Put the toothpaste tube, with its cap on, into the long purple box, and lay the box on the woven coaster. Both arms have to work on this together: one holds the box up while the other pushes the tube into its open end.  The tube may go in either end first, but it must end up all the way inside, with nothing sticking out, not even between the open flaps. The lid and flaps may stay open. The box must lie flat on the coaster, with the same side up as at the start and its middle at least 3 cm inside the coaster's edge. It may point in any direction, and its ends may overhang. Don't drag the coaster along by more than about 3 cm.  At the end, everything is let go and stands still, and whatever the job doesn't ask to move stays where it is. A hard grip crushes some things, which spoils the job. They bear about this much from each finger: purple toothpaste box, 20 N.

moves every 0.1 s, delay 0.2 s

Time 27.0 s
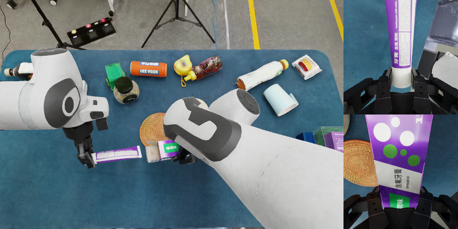C569 R507689292452587490519499402054e552550219 L446675281503586449526450417030e437548216

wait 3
L502502501
L505504501502501500490
L508506504
L511509506
L514511508
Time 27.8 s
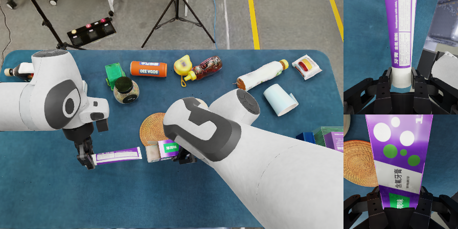C569 R507689292452587490519499402054e552550219 L447675280503586449525450417030e437548216

L517514509
L520516509
L523518509
L526518509499497500490
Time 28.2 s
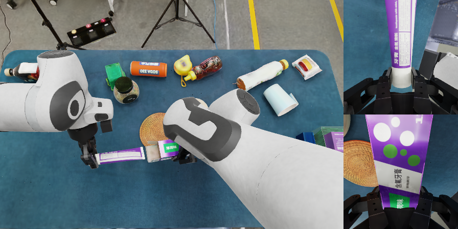C569 R507689292452587490519499402054e552550219 L449676281502587451523452416030e437548216

L528517509499497500490
L529515510499496499490
L531513512499496499490
L535511513499496499490
